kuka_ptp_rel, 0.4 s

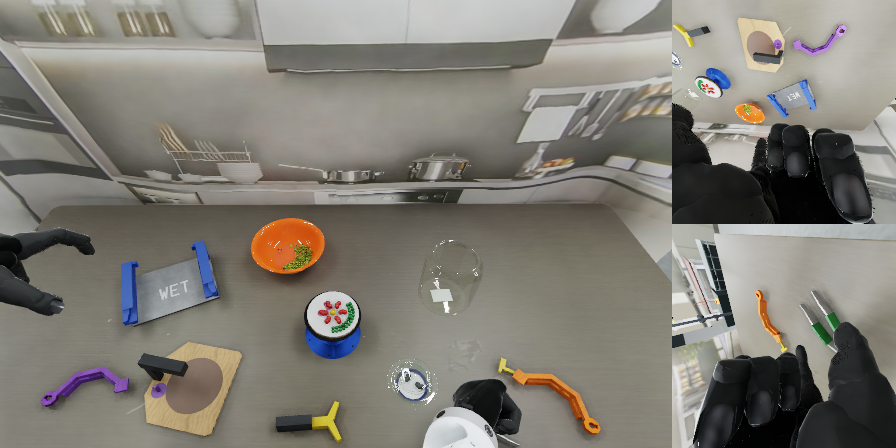R joints -114 -78 69 -119 -138 6 64, 300 -264 68, -19 -35 -92, -87 49 0, 47, tips -30 -122 179, -30 -187 179, -13 -137 112, 1 -131 102, 13 -132 90. L joints 126 -25 -136 -127 11 15 -54, 370 332 311, -4 -62 -78, 93 27 -27, 94, tips -39 102 184, -38 216 180, 2 139 117, 13 138 106, 27 128 86. Camera 118 -33 696, 71 2 -70, 2 -100 -1

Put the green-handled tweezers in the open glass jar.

R: PTP_REL {A1 0.17, A2 0.39, A3 -0.30, A4 1.53, A5 -0.02, A6 -0.17, A7 -0.49}
R: GRIP(46.4)
